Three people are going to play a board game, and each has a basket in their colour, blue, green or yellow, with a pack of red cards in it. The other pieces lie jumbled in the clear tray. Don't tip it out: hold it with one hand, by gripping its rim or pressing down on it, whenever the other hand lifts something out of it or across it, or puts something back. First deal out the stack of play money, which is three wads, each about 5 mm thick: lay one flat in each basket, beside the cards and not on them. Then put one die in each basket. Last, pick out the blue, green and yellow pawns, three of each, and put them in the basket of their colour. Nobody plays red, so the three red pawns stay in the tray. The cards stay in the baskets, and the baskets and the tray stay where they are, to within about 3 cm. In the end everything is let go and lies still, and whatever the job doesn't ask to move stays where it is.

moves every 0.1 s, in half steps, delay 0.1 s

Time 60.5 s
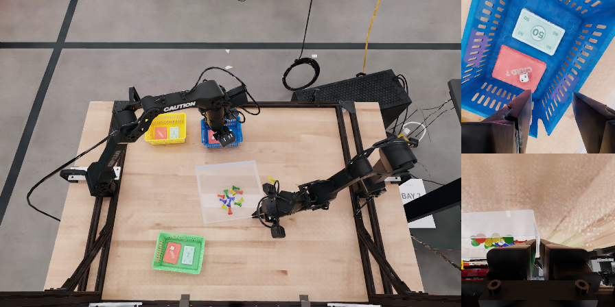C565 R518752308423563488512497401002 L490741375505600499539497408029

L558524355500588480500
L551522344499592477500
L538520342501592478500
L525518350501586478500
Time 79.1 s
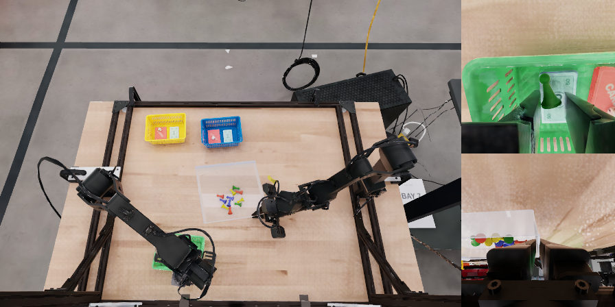C565 R518752308423563488512497401002 L464755274500600500401500517015

L500504500500498500507
L500502500500500500505
hold
hold
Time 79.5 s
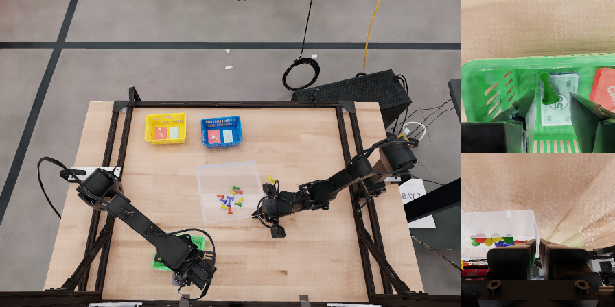C565 R518752308423563488512497401002 L464755274500600500401500517022

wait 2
L500488500
L500476500
L500468500
L500470500
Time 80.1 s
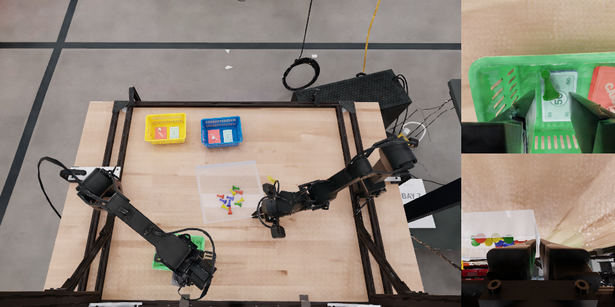C565 R518752308423563488512497401002 L464752274500600500401500517022

L500470500500500500508
L500470500498500499508
L500470500500500500505
L500470500
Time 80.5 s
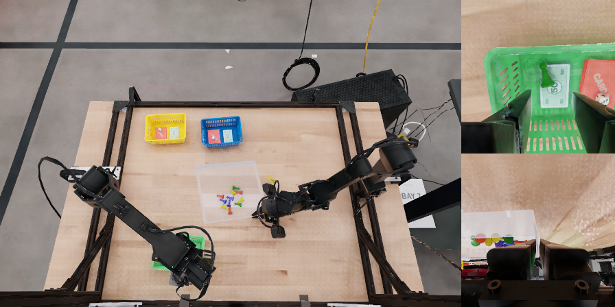C565 R518752308423563488512497401002 L464746274500600500401500517029

L500468500
L500470500
L501468498
L500476500
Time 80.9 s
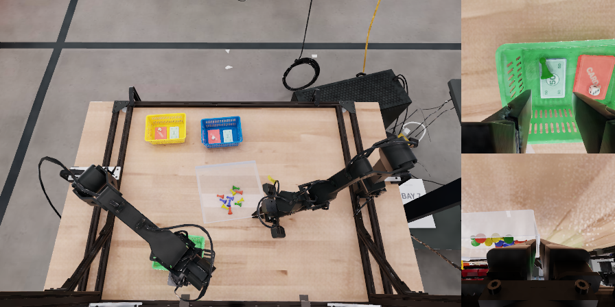C565 R518752308423563488512497401002 L464740274500600500401500517029

L500488500
hold
hold
hold
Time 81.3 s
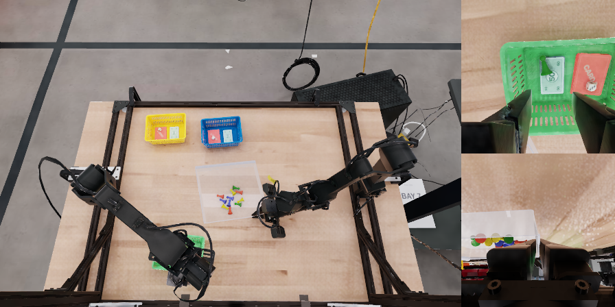C565 R518752308423563488512497401002 L464738274500600500401500517029

hold
L512504511500490500500
L544508542499466502500
L584514585497434500500
L611520627498408499500
L614526659500396500500
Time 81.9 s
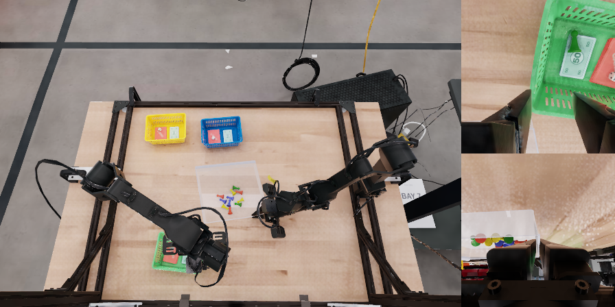C565 R518752308423563488512497401002 L478741289500600500403500477029

L601528677500394500500
L580526676498400499500
L554520648498420499500
L528514594499450502500
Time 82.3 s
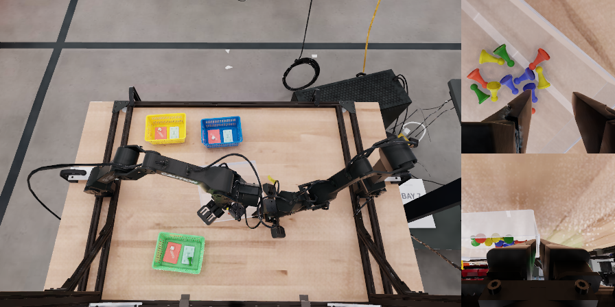C565 R518752308423563488512497401002 L494746322500600500439500421029

L509506539500480500500
L501502506
hold
hold
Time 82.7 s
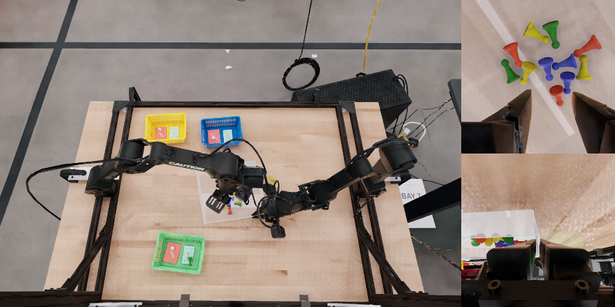C565 R518752308423563488512497401002 L495748327500600500446500416029

hold
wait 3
L500510500500486500482
L500522500499472502482
L498530499499466502489
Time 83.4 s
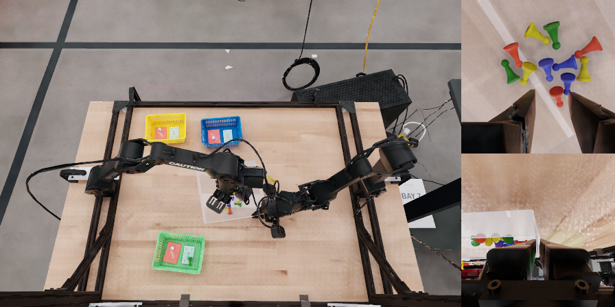C565 R518752308423563488512497401002 L496749327500600500453500412013

L497530500500466500500
L500530500498480499500
L500530500500492500500
L499530502
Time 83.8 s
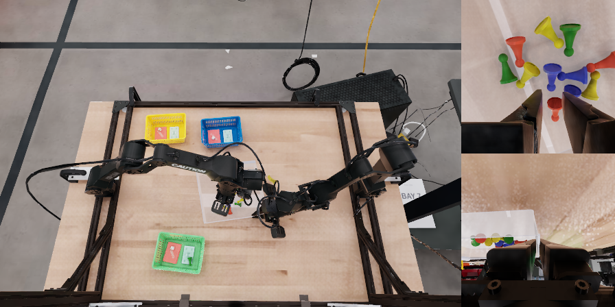C565 R518752308423563488512497401002 L495755327500600500468500405012

L499520502
L500512500
L500510500
L500510500
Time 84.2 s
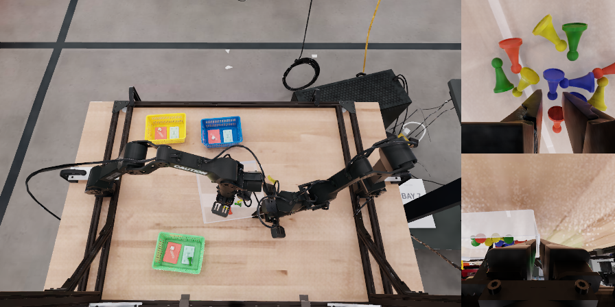C565 R518752308423563488512497401002 L495758327500600500468500405012

L498508499
hold
hold
hold
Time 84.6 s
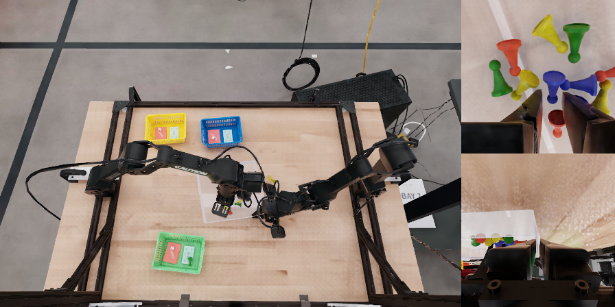C565 R518752308423563488512497401002 L495759327500600500468500405012

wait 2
L500500500500500500488
L499500502500502500488
L500500500500500500494
L500502500499500502494
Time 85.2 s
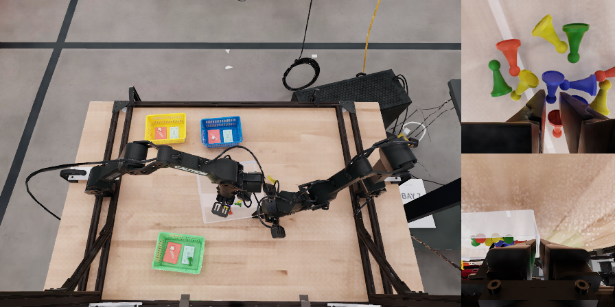C565 R518752308423563488512497401002 L495759327500600500467500405007

L499500502500500500494
L498488499
L500476500
L500468500
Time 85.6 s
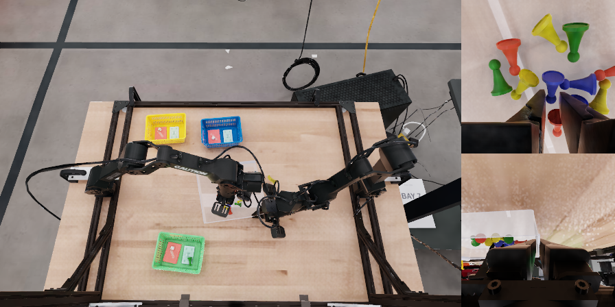C565 R518752308423563488512497401002 L495757327500600500467500405007

L502468501
L501468498
L500466500
L500466500
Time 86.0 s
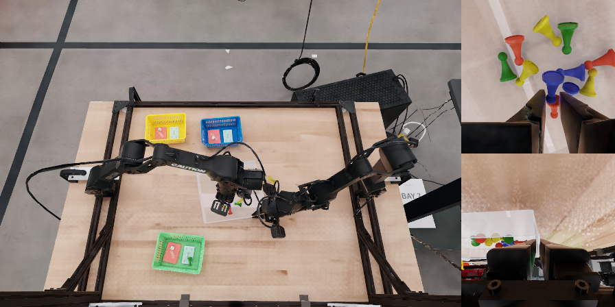C565 R518752308423563488512497401002 L495751327500600500467500405007

L502480501
L503492500
hold
hold
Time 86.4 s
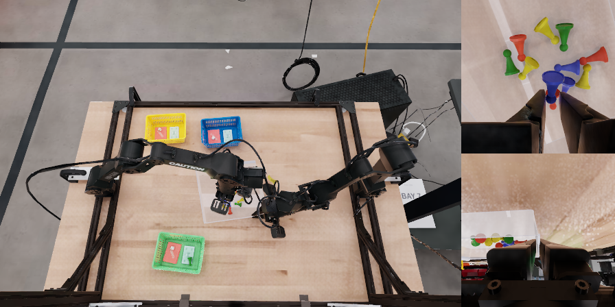C565 R518752308423563488512497401002 L495749327500600500467500405007

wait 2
L503498510
L508494533500504497494
L514488567500506493494
L517482599501510491494
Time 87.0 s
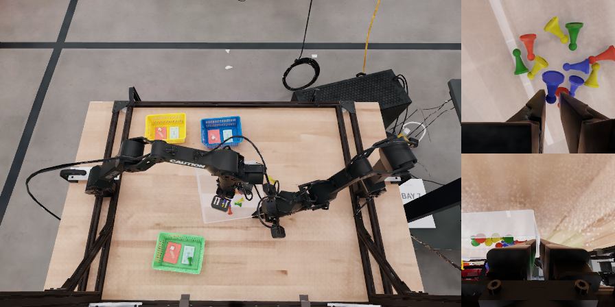C565 R518752308423563488512497401002 L497748333502600500465501406007

L516478625504512488494
L511474639507512487494
L499474648508514489494
L490472646508512489494
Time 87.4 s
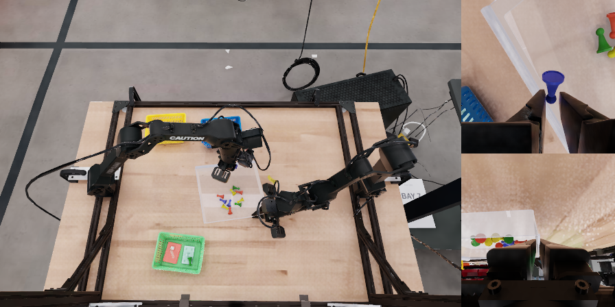C565 R518752308423563488512497401002 L499743359510600502458506409007

L481474635510512490494
L477478617510510493494
L481480588509510494494
L488488553505506496494
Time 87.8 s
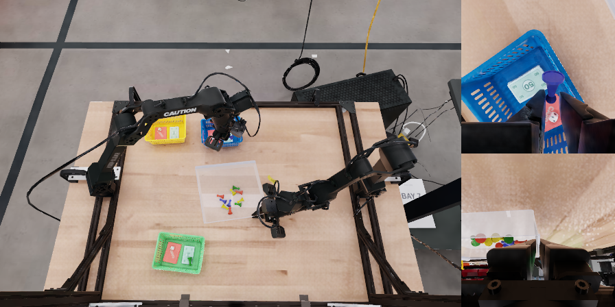C565 R518752308423563488512497401002 L495739383515599507452514413007

L496494519
L499496504
hold
hold
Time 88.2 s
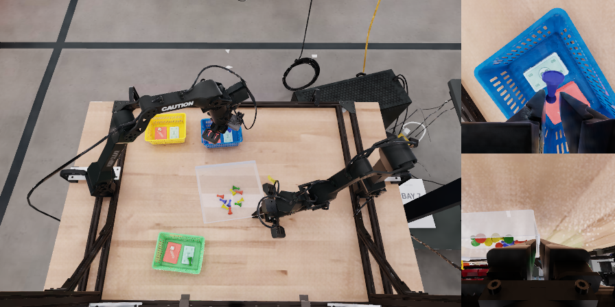C565 R518752308423563488512497401002 L494739386516598508451515414007

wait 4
L503512500
L505522504
L505530504
L505532504
L504532501
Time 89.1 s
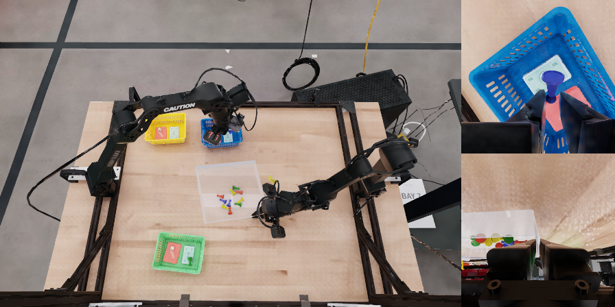C565 R518752308423563488512497401002 L495743386516598508451515414007

L503526500
L503526500
L505528504
L505530504
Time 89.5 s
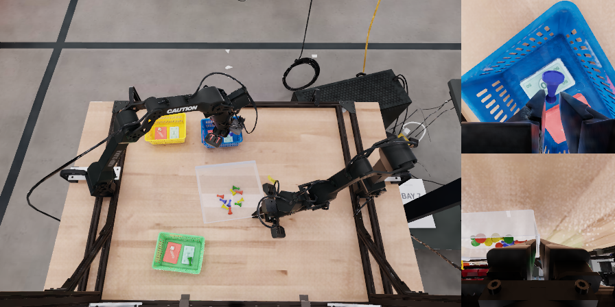C565 R518752308423563488512497401002 L496749387516598508451515414007

L503532502
L503526500
L503520500
L502516501
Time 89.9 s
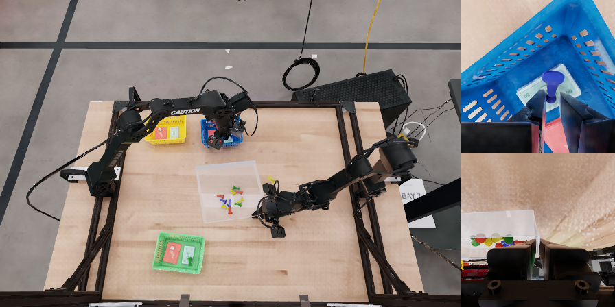C565 R518752308423563488512497401002 L497754387516598508451515414007

L502508501500500500514
L500504500500500500507
hold
hold
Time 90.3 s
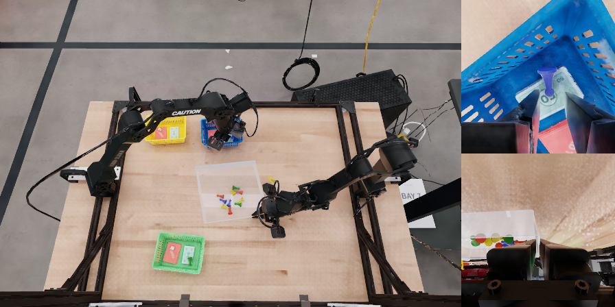C565 R518752308423563488512497401002 L497755387516598508451515414015

hold
hold
hold
L498488499
L497476498
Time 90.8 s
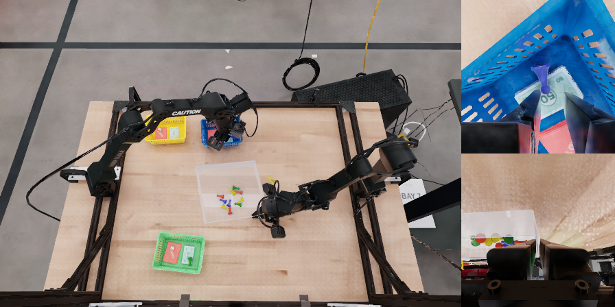C565 R518752308423563488512497401002 L496755387516598508451515414014

L495470496
L495472496
L497470498500500500515
L496470499500500500515
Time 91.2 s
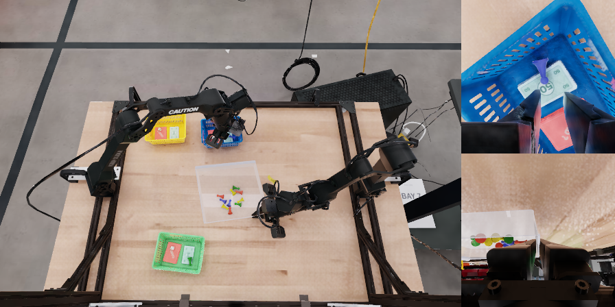C565 R518752308423563488512497401002 L496749387516598508451515414019

L495470496500500500510
L495470496
L497470498
L497470498
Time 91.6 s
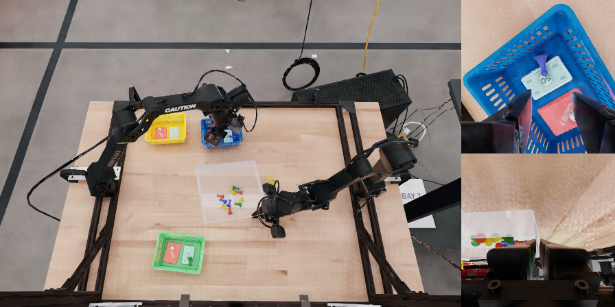C565 R518752308423563488512497401002 L495743386516598508451515414029

L497478498
L498490499
hold
hold
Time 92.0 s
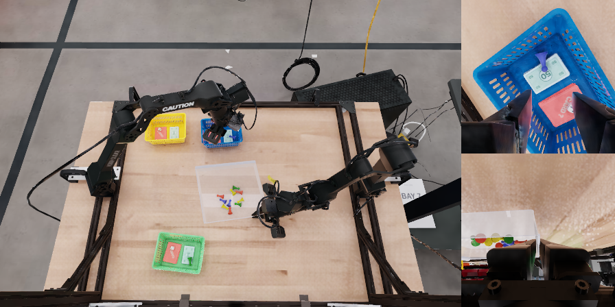C565 R518752308423563488512497401002 L494740386516598508451515414029

hold
L503502490502506501500
L511506461502522504500
L522512425501542508500
L528516390502562511500
L526520366503578512500
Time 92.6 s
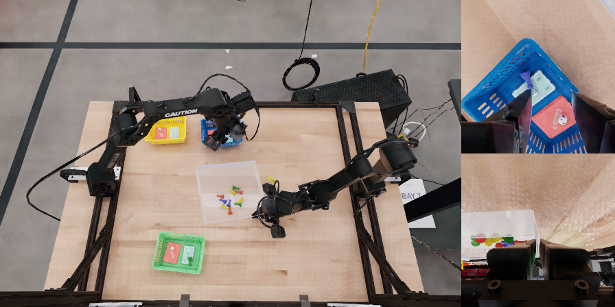C565 R518752308423563488512497401002 L498742373513599505430513430029

L519524348505588514500
L511524342505590514500
L499524344502588514500
L490520357503582512500
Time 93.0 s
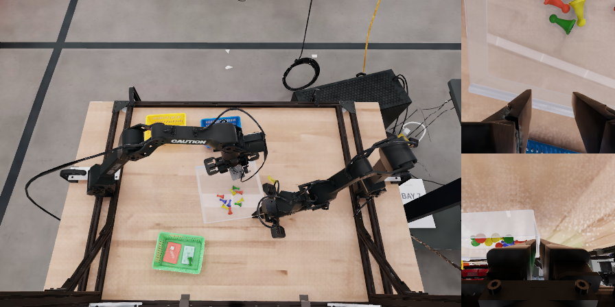C565 R518752308423563488512497401002 L501746342506600500401506484029

L485516381503572510500
L484512409501556508500
L489508447501534506500
L495504479499512502500
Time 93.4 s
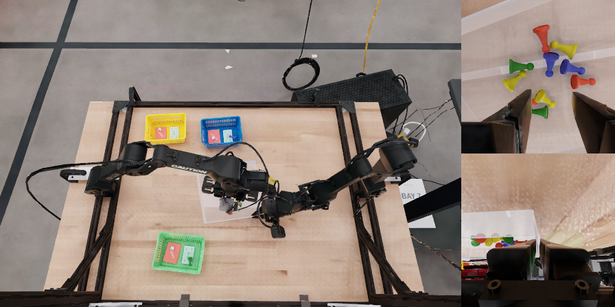C565 R518752308423563488512497401002 L498749323499600500403499524029

hold
hold
hold
hold
